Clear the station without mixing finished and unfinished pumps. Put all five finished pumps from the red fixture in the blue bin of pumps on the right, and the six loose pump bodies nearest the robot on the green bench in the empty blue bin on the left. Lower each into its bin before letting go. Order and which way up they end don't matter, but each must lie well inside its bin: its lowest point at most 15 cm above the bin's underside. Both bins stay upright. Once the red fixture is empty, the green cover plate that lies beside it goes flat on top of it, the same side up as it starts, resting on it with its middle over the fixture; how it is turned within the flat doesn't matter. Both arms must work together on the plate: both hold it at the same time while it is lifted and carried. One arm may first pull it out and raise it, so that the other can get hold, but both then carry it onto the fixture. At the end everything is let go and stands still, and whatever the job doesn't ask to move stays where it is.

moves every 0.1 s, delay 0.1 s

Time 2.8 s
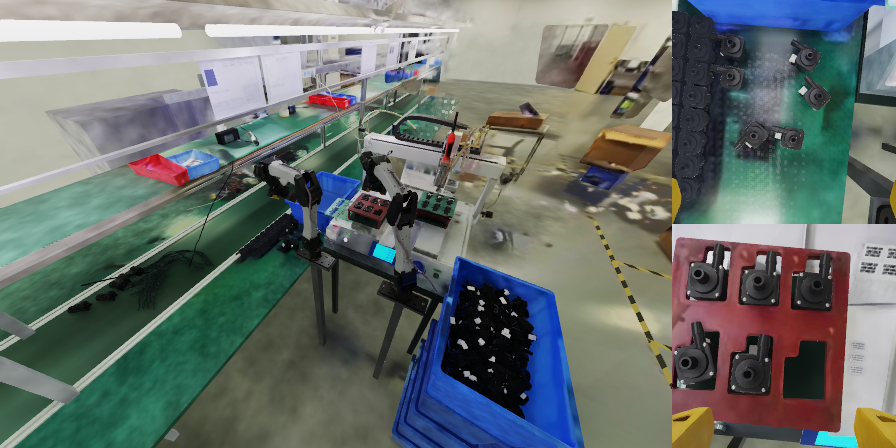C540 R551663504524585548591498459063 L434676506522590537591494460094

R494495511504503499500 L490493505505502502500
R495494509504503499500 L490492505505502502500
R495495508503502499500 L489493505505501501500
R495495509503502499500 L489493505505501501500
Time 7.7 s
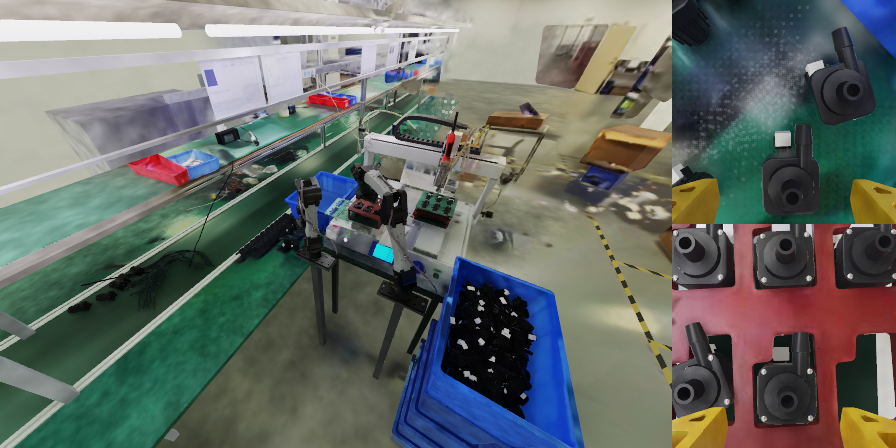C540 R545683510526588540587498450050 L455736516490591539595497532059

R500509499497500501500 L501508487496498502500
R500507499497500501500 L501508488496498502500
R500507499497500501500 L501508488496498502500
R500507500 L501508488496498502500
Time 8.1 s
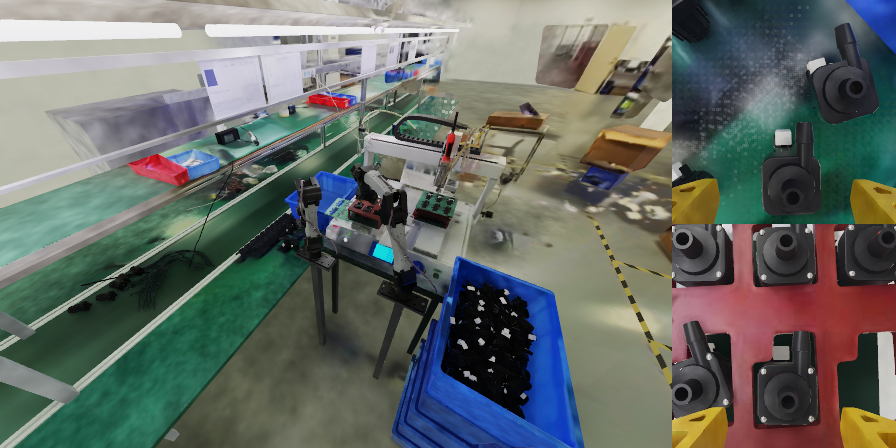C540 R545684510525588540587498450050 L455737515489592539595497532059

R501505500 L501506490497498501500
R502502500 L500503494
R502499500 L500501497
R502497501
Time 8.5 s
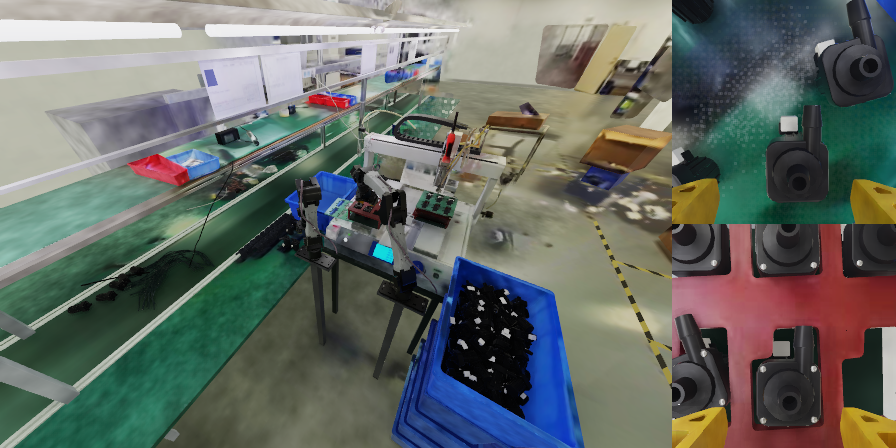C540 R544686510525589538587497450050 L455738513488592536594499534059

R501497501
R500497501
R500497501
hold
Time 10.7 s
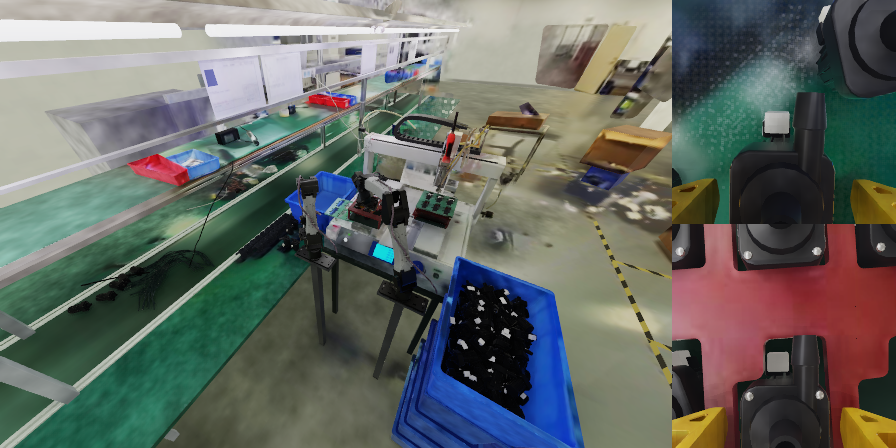C540 R546694511524589539586499449050 L458752512487593535593499538059

R499506496 L499502500
R499506496
R499506496
R499506496
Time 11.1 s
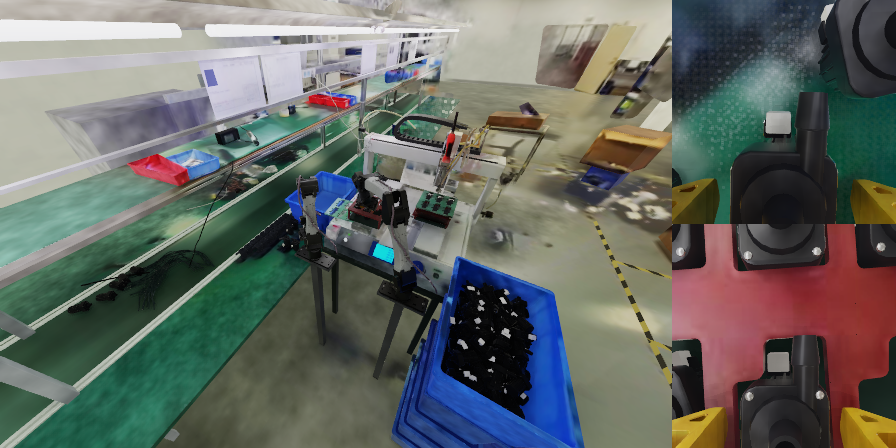C540 R546694511524589539586499449050 L458752512486593535593499538059

R499506496
R499506496498499499478 L500500500500500500469
R499506496498499499478 L500500501500500500469
R500506496498499499490 L500500500500500500486
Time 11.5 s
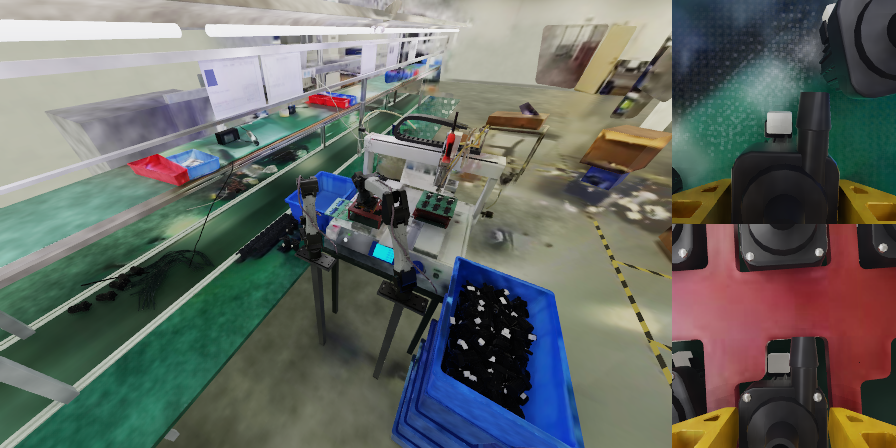C540 R546694511524589540586500449039 L458752512486593535592499538040

R500506496498499499490 L500500500500500500488
R500506496498499499490 L500500500500500500488
R500506496 L500500500500500500488
R499495498 L500490500
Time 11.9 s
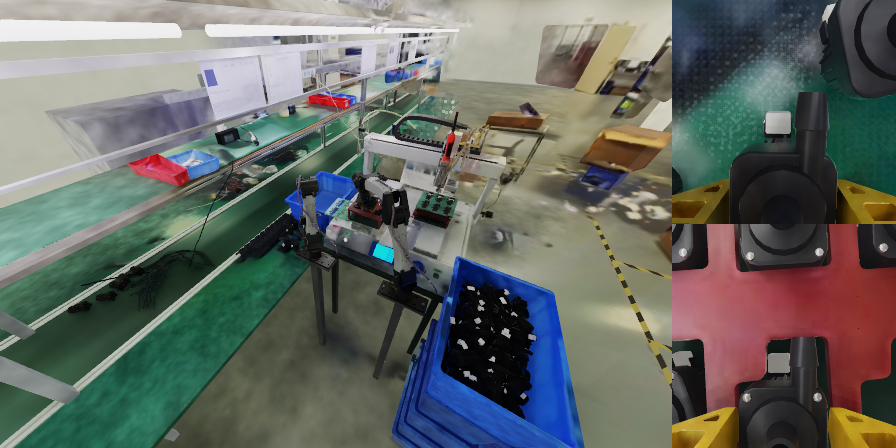C540 R546694511524588540586500449039 L458752512486593535592499538040

R499485499 L500480500
R498468502 L499460503
R496453504 L497444512505501501490
R496443502503499501490 L495433521509501502490
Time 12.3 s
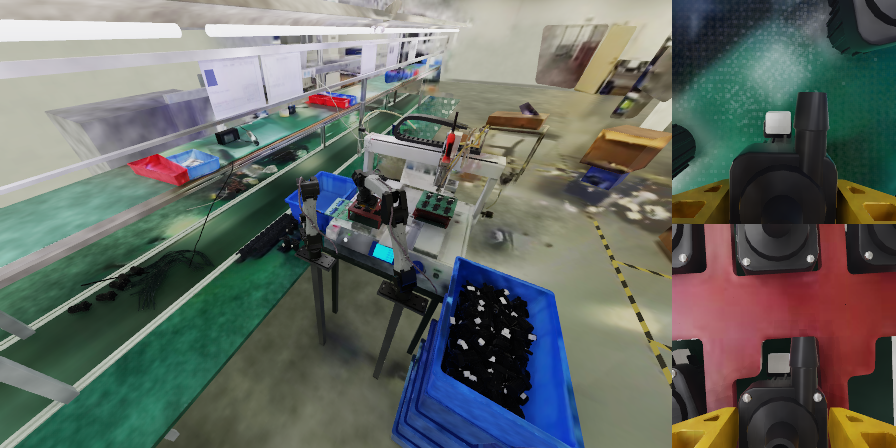C540 R546690511525590536586496449039 L459747507488595527592501538040

R497440500504499501490 L494429525511501502490
R498460501504500501490 L495450521509501502490
R499480504505500500490 L496470518508501502490
R498494505504500499490 L497485512505501501490
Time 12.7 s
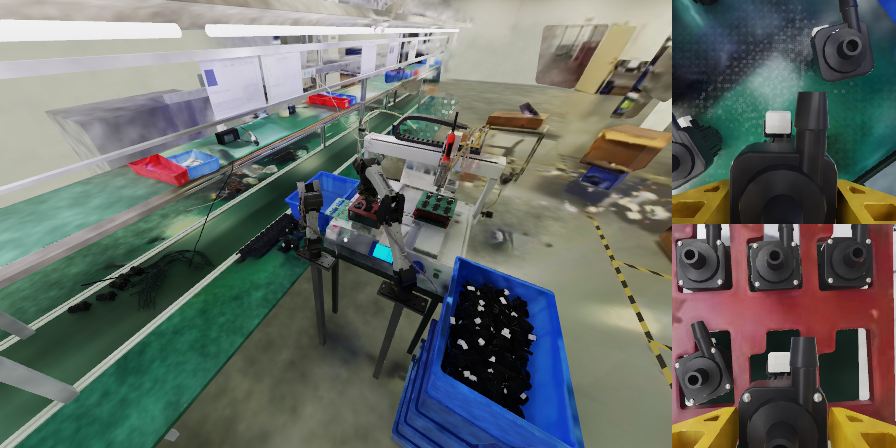C540 R546675509524590536586497449039 L458731510487594532592500538040

R499497503 L498488508504501501490
R499497503 L498488509504501501490
R500496502 L498488509504501501490
R501495502 L497488509504501501490
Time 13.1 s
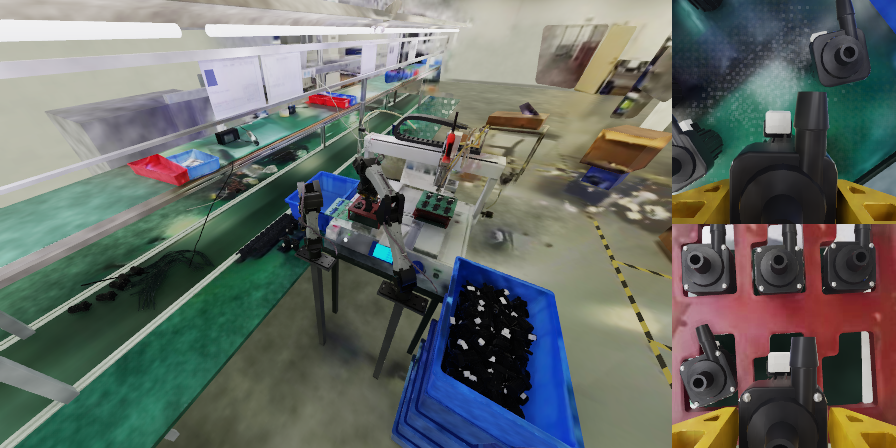C540 R546675510524590537586498449039 L458730511487593533592500538040

R500496502 L498491507503501501490
R499496502 L499495504
R499496502
R498498501
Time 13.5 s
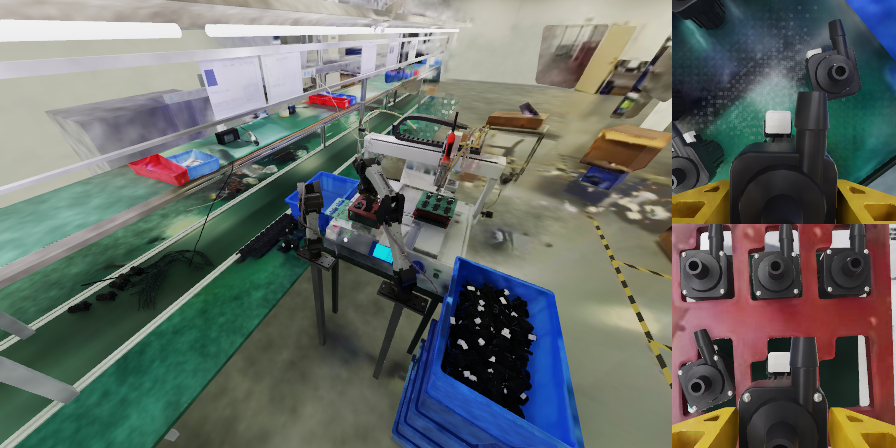C540 R546674510525589538586497449039 L458728513486592536593500538040

hold
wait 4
R505499493499500501490 L500496501
R510497486 L501493502
R517487473498500502490 L501486506
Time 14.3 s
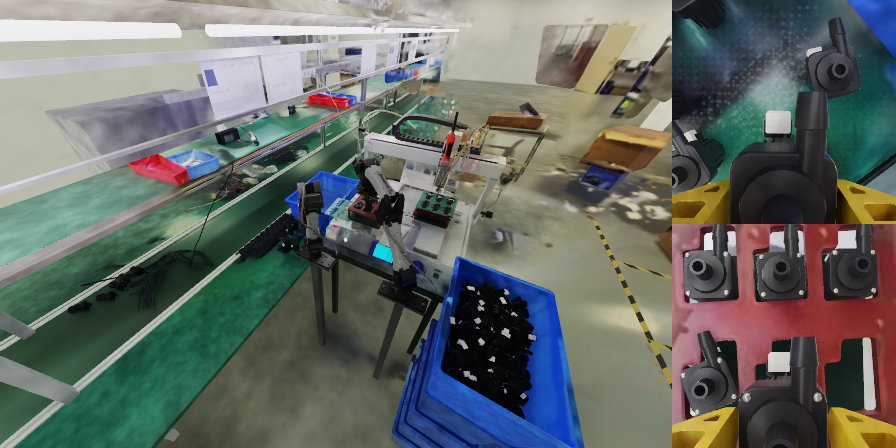C540 R546677510526589537586496449039 L458728512486593535593500537040

R522470465501500504490 L501481508
R527467460501500504490 L502478510
R529470462501499504490 L503478510
R529475463501499504490 L503478510
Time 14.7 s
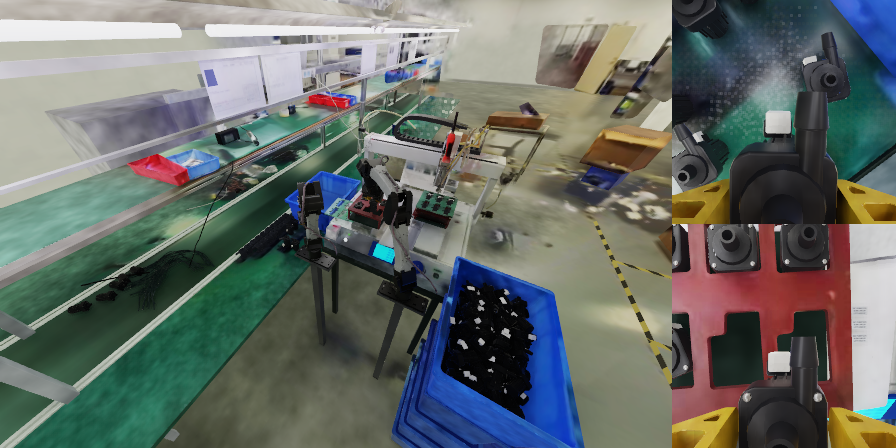C540 R554672499526591534586495448039 L458721515487593535593500536040

R528479464500499504490 L503479509
R528481464500499503490 L502478510
R529481464500498503490 L502478510
R529482465500498503490 L502478510
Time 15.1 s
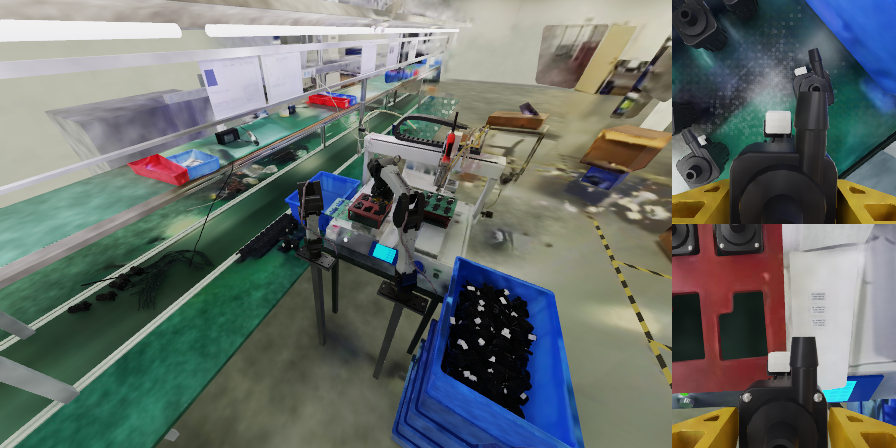C540 R563668488525591532585495448039 L459714517487593535593500536040

R530483466501498503490 L502479510
R531485466501498502490 L502480511
R531486466501497502490 L502480512
R531487467501497502490 L503483514501499500490
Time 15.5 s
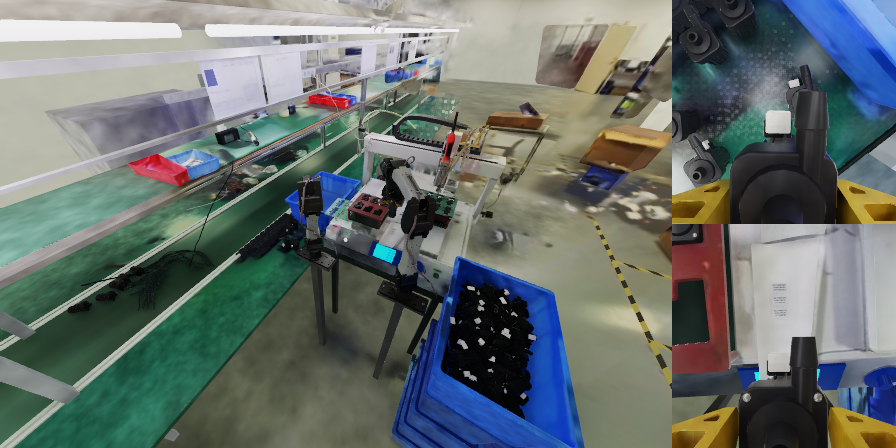C540 R573665479525592531585495447039 L459707520487593536594499535040

R530488468501497502490 L503486515
R530489469501497502490 L504490515
R529490469501496501490 L505494517
R529491468500496501490 L506496520
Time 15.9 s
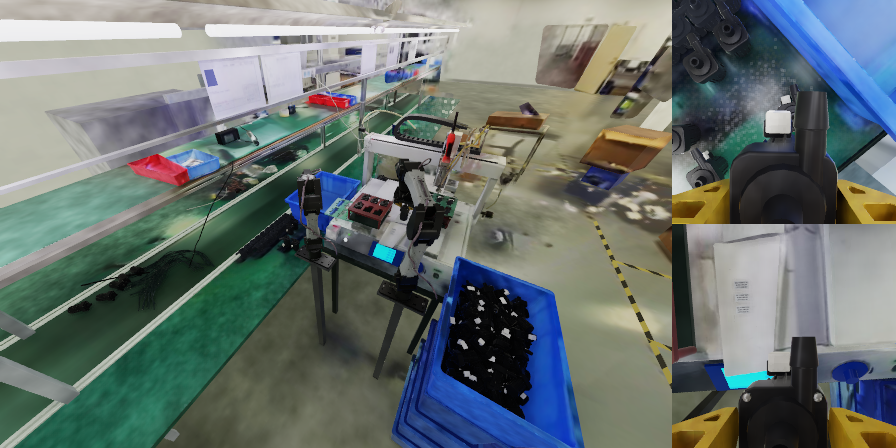C540 R586662468525592531584495445039 L461699526488592538594499534040

R528491468500495501490 L505498520498499500490
R528491467500495501490 L505500520
R527492466500495501490 L505502521
R525493466500495501490 L506504521
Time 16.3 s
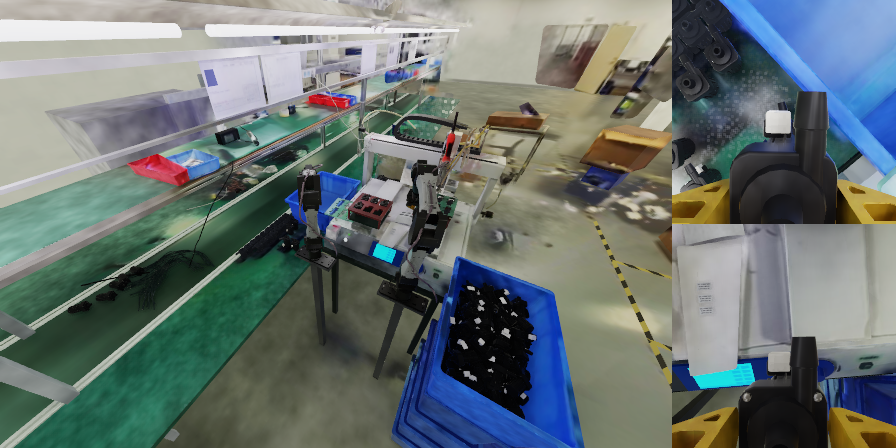C540 R597660460527591531583495444039 L462697532488592538594498533040

R523494465499495502490 L506506521497499501490
R521494464499495502490 L506507521497499501490
R520494465499495501490 L506507522
R517495465499495501490 L506508521
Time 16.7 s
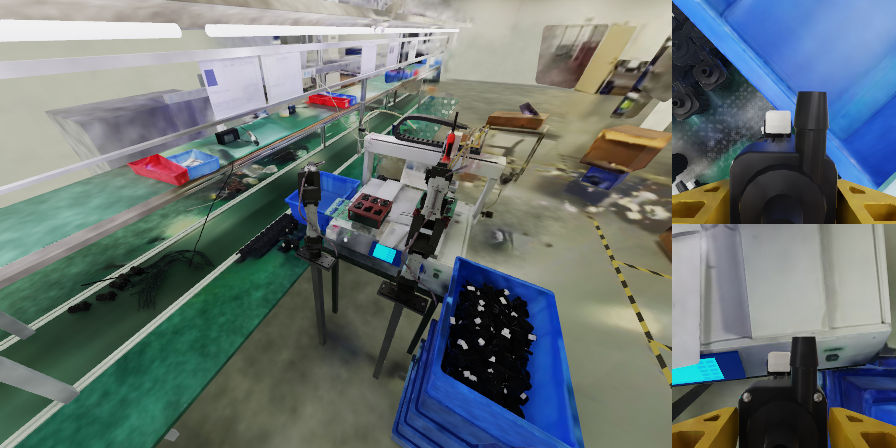C540 R608658449528592529581494442039 L464696539488592538595499532040

R516495464499495501490 L506508521
R515495464499495501490 L506508521498498500490
R514495463499496501490 L506508522
R512495464500496500490 L506509522498499500490
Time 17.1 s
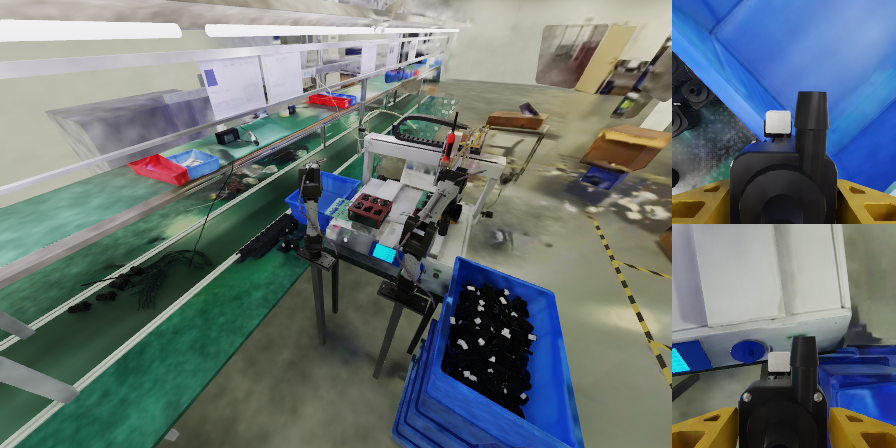C540 R618657435529593524579490439039 L466696548489592538595499532040

R511494464500497500490 L506509522
R508493464500497499490 L506510521
R507494464500498499490 L507510521
R507492464500498498490 L507510522497499501490
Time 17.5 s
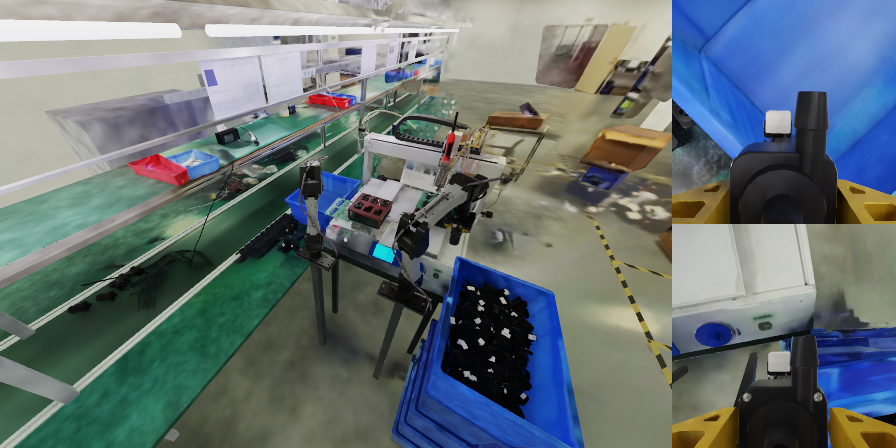C540 R625657421531593518576488436039 L468696555489592538595498531040

R505492463499499498490 L507510522
R504492463499499497490 L507511522498499501490
R504491464499500496490 L507511522
R501491464499500497490 L507511521498499500490
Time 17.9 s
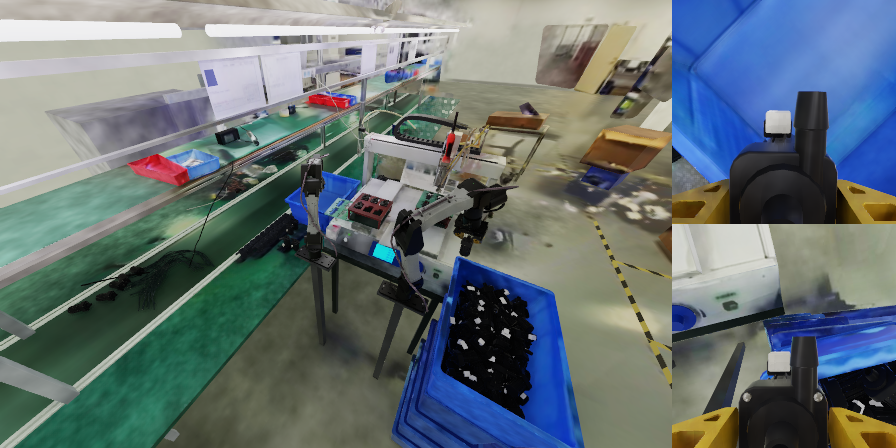C540 R629657408531594512572485432039 L470695562489592538596499529040

R499492463498500497490 L507512522
R499492464498500497490 L507512522
R498493464498500497490 L508513522497499500490
R497494464498499498490 L508514522497499501490
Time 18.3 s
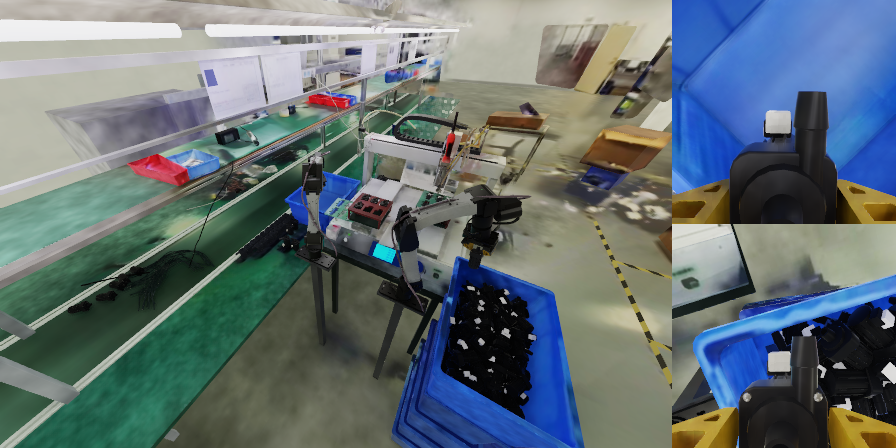C540 R630657393532594505566481427039 L471695569490592539596498529040

R497495465497499499490 L508515522
R496497465497498501490 L508517522498499501490
R495498465497498502490 L507519521
R494499464497498502490 L507521520497499500490
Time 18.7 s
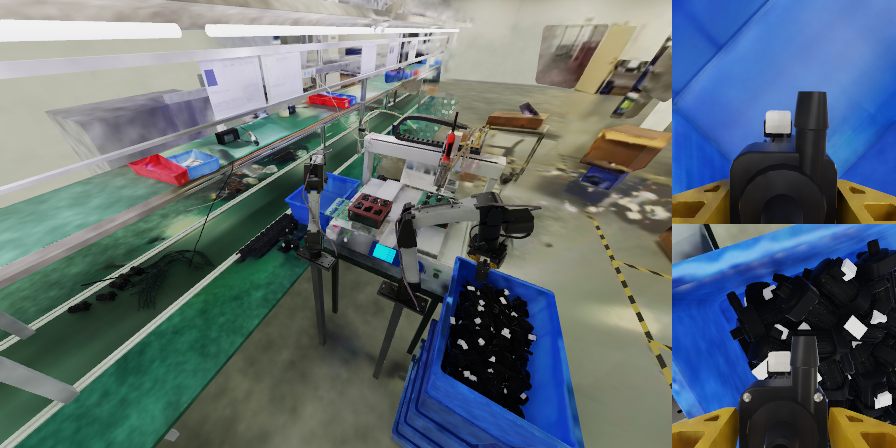C540 R629658376530595497562478424039 L473696578490592539596498527040

R492499464497498503490 L507524519497499500490
R490500464497498504490 L507525519497499500490
R489501464496498504490 L508527518497499501490
R486502464496497505490 L509528517497499500490
